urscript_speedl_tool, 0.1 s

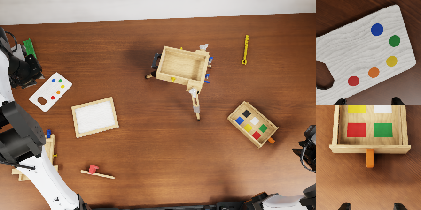R 433 792 171, -44 76 47, 73 0 68, 29. L -403 789 406, 10 98 19, 83 -19 53, 30. Camera 896, 0 93 37, 100 0 0

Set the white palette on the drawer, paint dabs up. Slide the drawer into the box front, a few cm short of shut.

speedl(in_tool([0.000, 0.000, 0.000, 0.00, 0.00, 0.00]), a=5) # right
rq_move(175) # right
speedl(in_tool([-0.020, -0.090, -0.026, 0.31, -0.12, -0.52]), a=5) # left
rq_move(173) # left
